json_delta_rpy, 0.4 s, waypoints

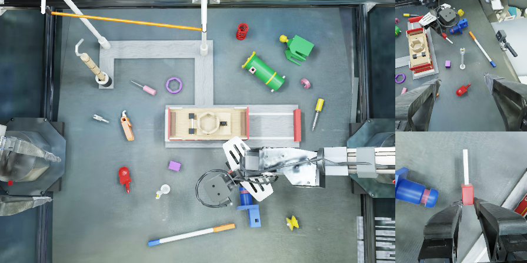R -34 -81 43, -13 19 -97, 85 53 -1, 13. L -40 266 321, -17 -80 -58, -98 20 0, 58. Camera -3 4 857, 8 2 -100, 1 -100 -2

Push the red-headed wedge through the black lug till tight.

{"right": {"position": {"x": 73.4, "y": 17.5, "z": 74.7}, "rotation": {"roll": -0.7, "pitch": 4.0, "yaw": 17.0}, "grip": 0.00}}
